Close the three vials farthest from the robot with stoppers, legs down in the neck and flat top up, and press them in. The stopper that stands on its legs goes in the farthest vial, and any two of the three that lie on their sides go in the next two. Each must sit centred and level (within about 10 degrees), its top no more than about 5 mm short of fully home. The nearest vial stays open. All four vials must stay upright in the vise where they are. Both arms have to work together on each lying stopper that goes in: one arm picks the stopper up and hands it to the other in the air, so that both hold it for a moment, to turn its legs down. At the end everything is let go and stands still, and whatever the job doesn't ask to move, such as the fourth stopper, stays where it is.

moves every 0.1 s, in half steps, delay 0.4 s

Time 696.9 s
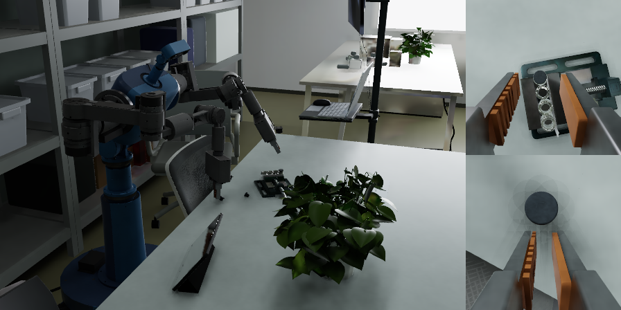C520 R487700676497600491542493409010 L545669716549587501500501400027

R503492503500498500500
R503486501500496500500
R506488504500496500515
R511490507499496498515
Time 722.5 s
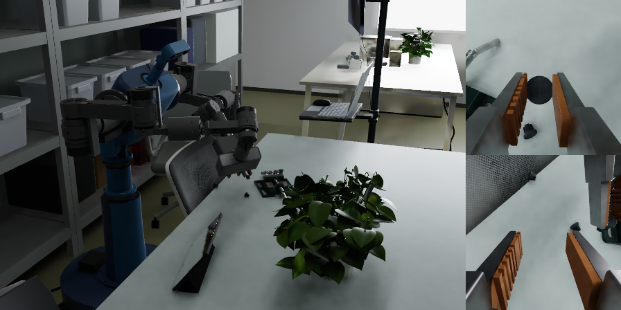C520 R501673665486569571595489530028 L515678676543569441417503444016

L516506509501490502500
L517506511501490504500
L521506516502486506500
L521506516502484506500
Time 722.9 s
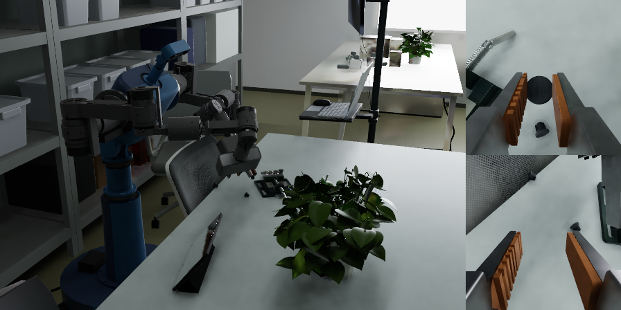C520 R501673665486569571595489530028 L520679680547571448424501434016

L521506516501484504500
L514502510501490502500
L513502512501490504500
L519504517501486504500
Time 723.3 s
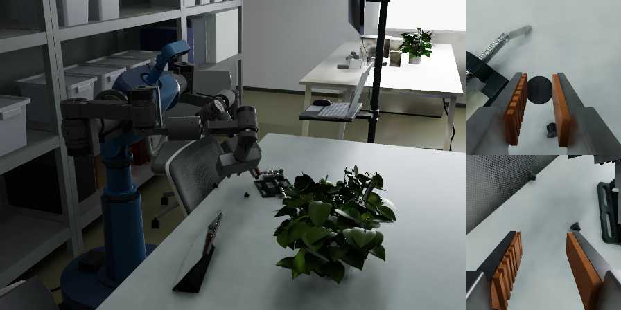C520 R501673665486569571595489530028 L524680682549573452430500429016

L521506518503484503500
L520506518504484505500
L518504521502482506500
L518504521501482504500
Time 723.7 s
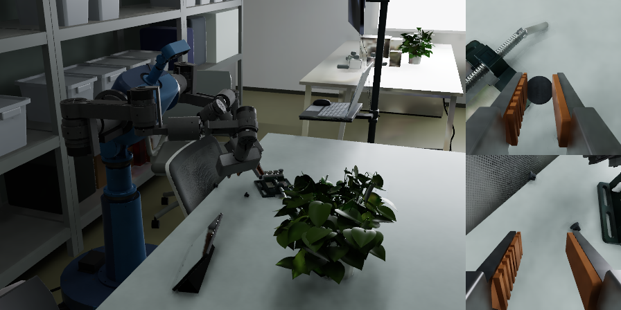C520 R501673665486569571595489530028 L527681685551575458437499422016

L518504521501482504500
L518504519501484504500
L516502520501484504500
L515502522501484504500
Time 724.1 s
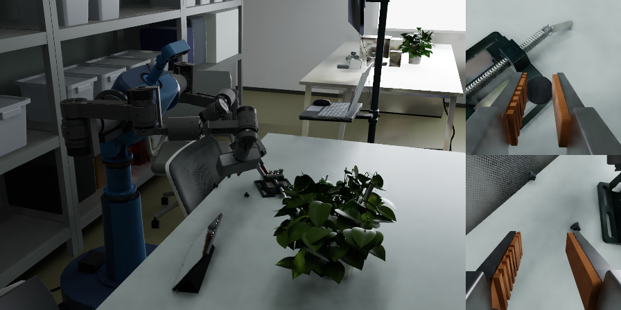C520 R501673665486569571595489530028 L532682689553577466448498415016

L517502524501482504500
L516502520501484504500
L512502521501484504500
L513502523501482502500
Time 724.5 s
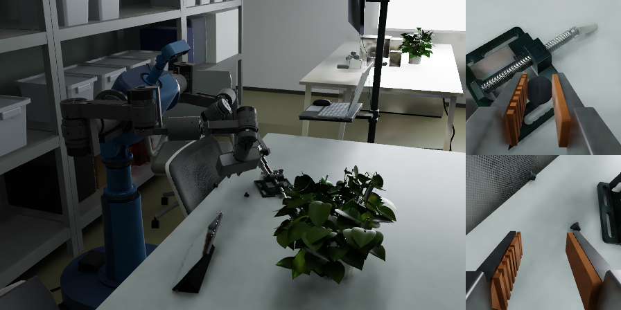C520 R501673665486569571595489530028 L535683694555579473459498409016

L513502525501482502500
L509502518501486504500
L509500520501484504500
L510500522501482504500
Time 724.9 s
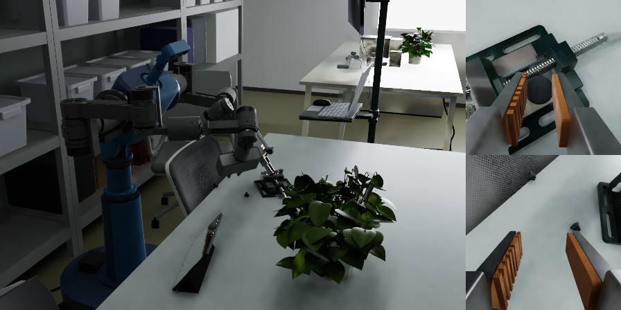C520 R501673665486569571595489530028 L538684699556581481471498404016

L510500522501484502500
L508500521501484502500
L507498519501486502500
L506498517501488502500
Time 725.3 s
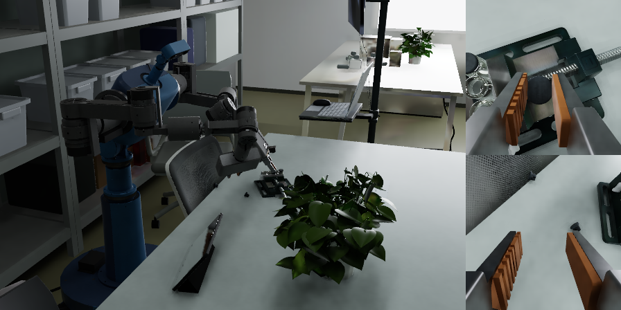C520 R501673665486569571595489530028 L541684704555583490485498401016

L504500516501488502500
L503500514501490502500
L504498511501492502500
L504498511501490502500
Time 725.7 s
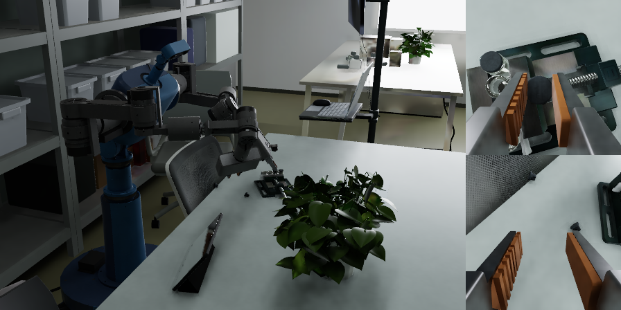C520 R501673665486569571595489530028 L542684707555583496495498400016

L502500510500492500500
L501500508500494500500
L501498508501494502500
L500498506500494500500
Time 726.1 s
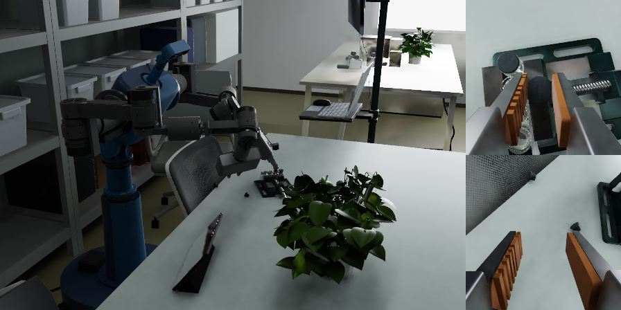C520 R501673665486569571595489530028 L543684710554584500502499400016

L502500506
L502500506501496502500
L500500506501494502500
L500500506
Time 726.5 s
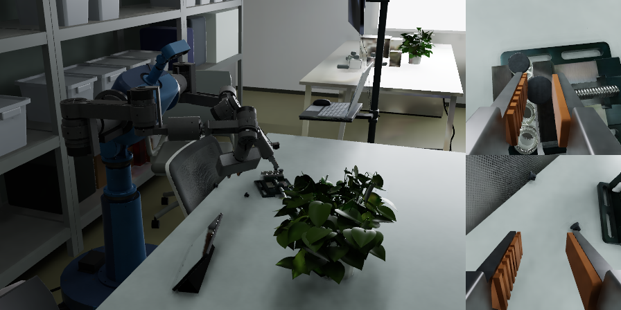C520 R501673665486569571595489530028 L544683712553584503508499400016

L500498506500498500500
L502498506500496500500
L501500504
L501500504500496500500
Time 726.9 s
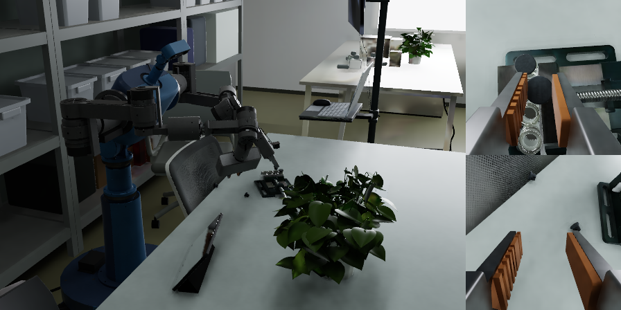C520 R501673665486569571595489530028 L544683714553585505511499401016

L500500506
L499500504501496502500
L501500504
L501498504500496500500
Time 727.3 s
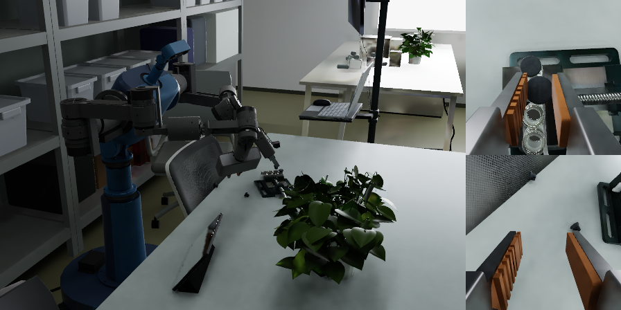C520 R501673665486569571595489530028 L544683715553585506513499401016

L500498506
L499500504500498500500
hold
hold
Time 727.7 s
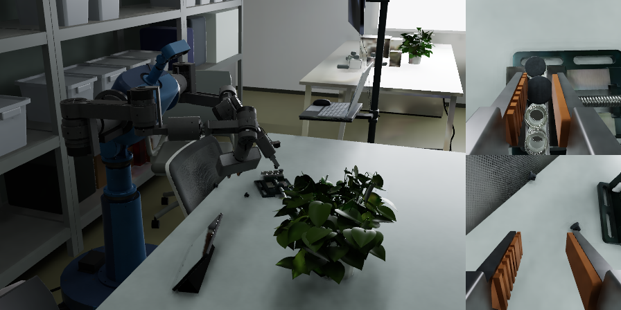C520 R501673665486569571595489530028 L544683716552585508516499401016

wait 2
L500500500502498499500
L497502499
L497502497
L497502499
L498504501
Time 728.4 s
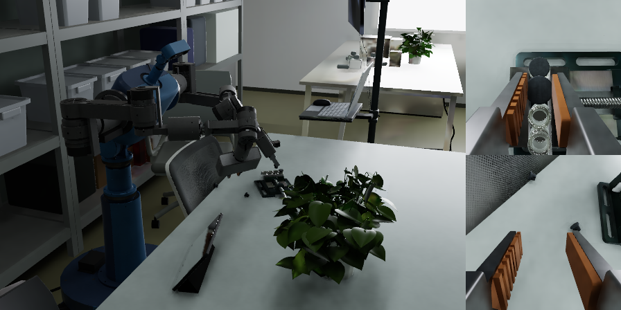C520 R501673665486569571595489530028 L544683716552585509518500402016

L501504502
L500504500
L502506499
L502506499
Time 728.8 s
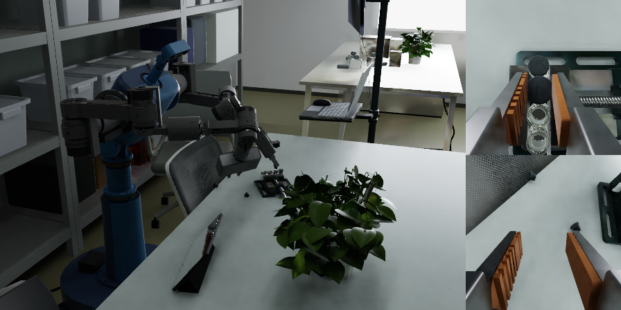C520 R501673665486569571595489530028 L544683716552585509518500402016

L500504500
L500504500
L500506500
L500506500
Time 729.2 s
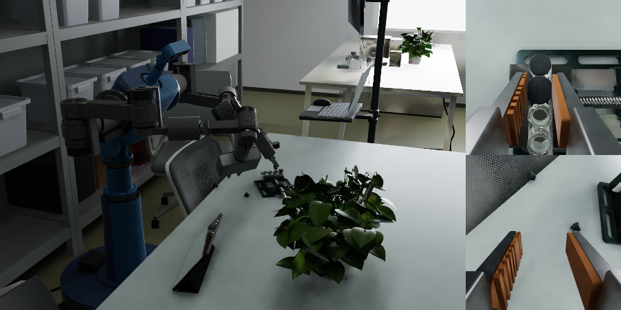C520 R501673665486569571595489530028 L544684716552585510518500402016

L500504500
L500504500
L500504500
L500504500
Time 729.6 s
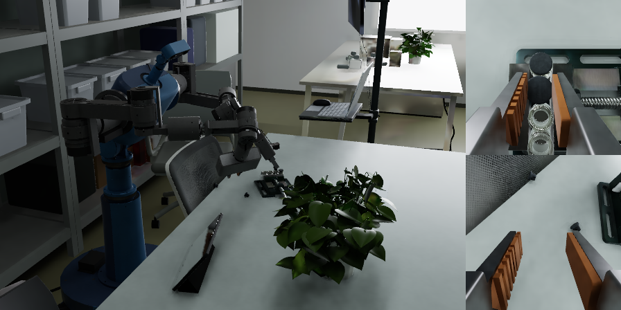C520 R501673665486569571595489530028 L544685716552585510518500402016

L500504500
L500504500
L500504500
L503504501
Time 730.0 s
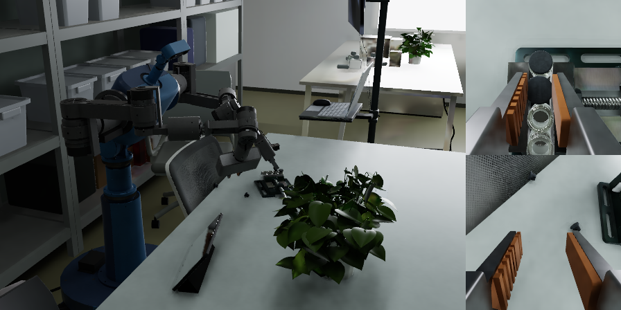C520 R501673665486569571595489530028 L544686716552585510518500402016

L501506502
L500506500
L500506500
hold
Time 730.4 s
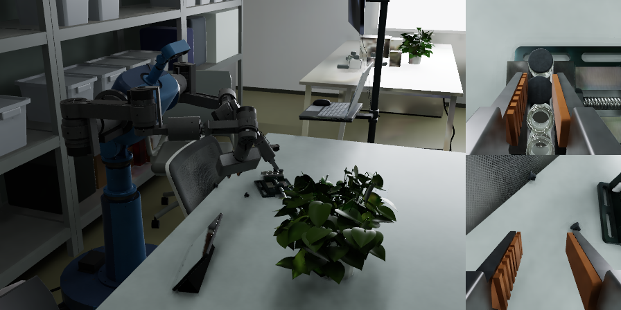C520 R501673665486569571595489530028 L544687716552585510518500402016

hold
hold
hold
hold
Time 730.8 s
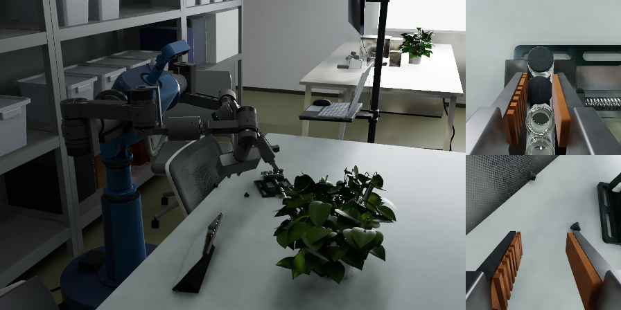C520 R501673665486569571595489530028 L544688716552585510518500402016

L500500500500498500514
L500500500500498500508
hold
hold
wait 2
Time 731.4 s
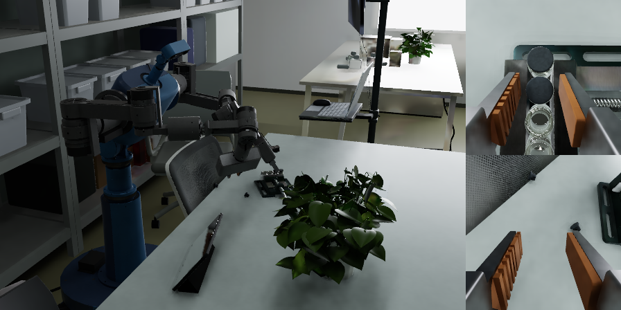C520 R501673665486569571595489530028 L544688716552585510519500402025

hold
L500488500
L500478500
L502484499500500500482
L502496499500500500482
hold
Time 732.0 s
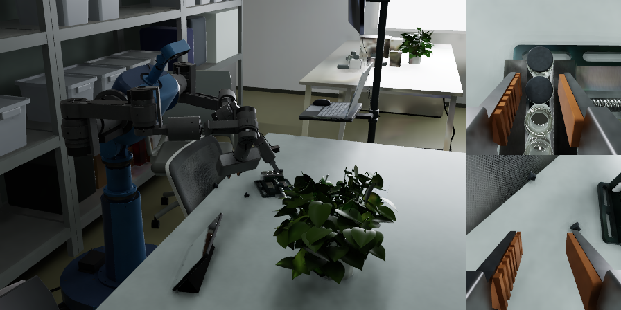C520 R501673665486569571595489530028 L544688716552585510519500402024

hold
hold
hold
L500502500
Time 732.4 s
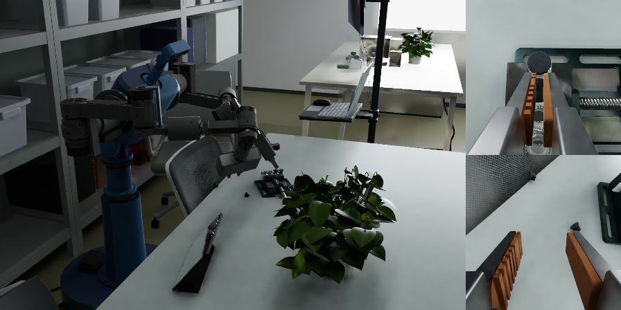C520 R501673665486569571595489530028 L544686716552585510519500402004

L498506501
L500508500
L500506500
L500504500
L500504500
hold
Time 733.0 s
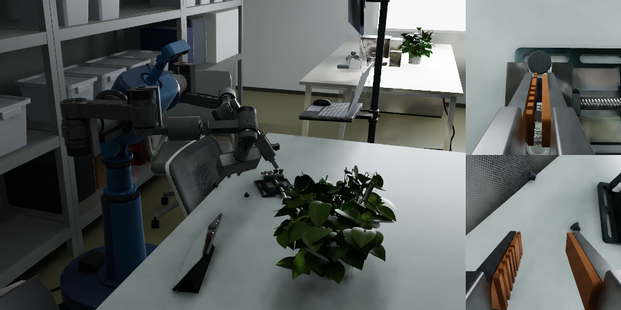C520 R501673665486569571595489530028 L544686716552585510519500402003

hold
L500492500500500500524
L497484499500500500524
L491478499500500500506
